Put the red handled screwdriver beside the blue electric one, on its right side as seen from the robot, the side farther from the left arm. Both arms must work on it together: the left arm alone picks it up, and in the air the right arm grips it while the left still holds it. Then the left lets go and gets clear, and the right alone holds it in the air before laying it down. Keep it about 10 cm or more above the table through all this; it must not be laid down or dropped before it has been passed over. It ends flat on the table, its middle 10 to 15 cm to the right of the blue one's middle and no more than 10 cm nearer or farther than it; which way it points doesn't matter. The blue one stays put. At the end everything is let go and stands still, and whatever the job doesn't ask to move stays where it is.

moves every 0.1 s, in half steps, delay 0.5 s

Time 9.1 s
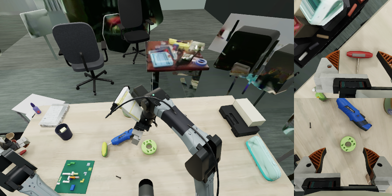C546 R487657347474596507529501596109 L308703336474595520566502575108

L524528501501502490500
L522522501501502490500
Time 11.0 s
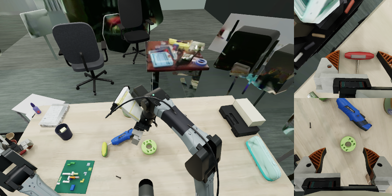C546 R487657347474596507529501596109 L310709336478595521567499574108

L498500500500500502460
R494502499502500502460 L508478497
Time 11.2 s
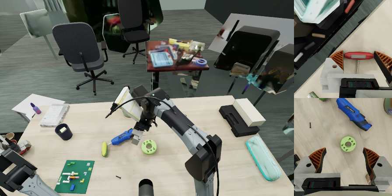C546 R487657347474596507529501596109 L310709336478595521567499574084

R486504498505502505460 L517454494
R483504496507502507473 L534430494500498500490
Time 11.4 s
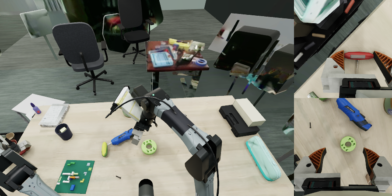C546 R487657347474596507529501596109 L310709336478595521567499574084

R481496490509502509490 L544406495502496502490
R480480486511502511495 L540390499507494505490
